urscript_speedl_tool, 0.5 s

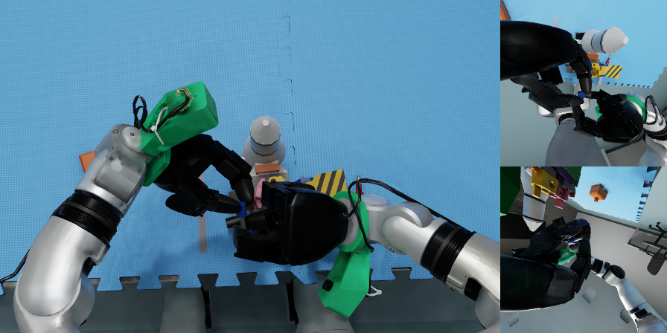R -11 845 181, -78 55 29, -61 -58 -54, 17, tips -2 71 133, -2 95 131, -43 38 56. L -13 827 200, 63 14 -77, -56 -60 -57, 11, tips 11 -79 130, 11 -93 131, -37 -38 67. Camera 1040, 0 96 29, 100 0 0

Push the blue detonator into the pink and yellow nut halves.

speedl(in_tool([0.000, -0.001, -0.068, 0.02, -0.01, -0.01]), a=5) # right
rq_move(195) # right
set_thumb([0.000, 0.000, 0.000]) # right
set_index([0.000, 0.000, 0.000]) # right
set_middle([0.000, 0.000, 0.000]) # right
speedl(in_tool([0.000, 0.000, 0.000, 0.00, 0.00, 0.00]), a=5) # left
rq_move(255) # left
set_thumb([0.000, 0.000, 0.000]) # left
set_index([0.000, 0.000, 0.000]) # left
set_middle([0.000, 0.000, 0.000]) # left
